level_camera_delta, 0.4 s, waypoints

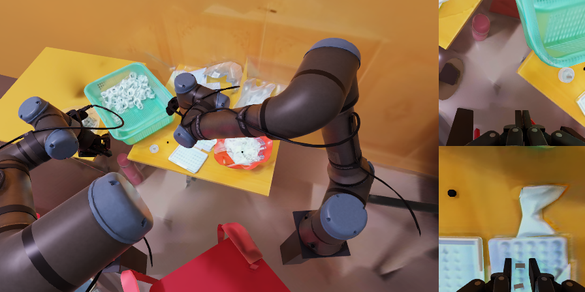R -116 941 622, 0 100 0, 51 0 86, 23. L -418 839 477, 28 95 12, 87 -30 38, 4. Camera 964, -1 86 52, 100 1 0

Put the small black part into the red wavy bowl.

R500485500500500500499 L500500500499500500501
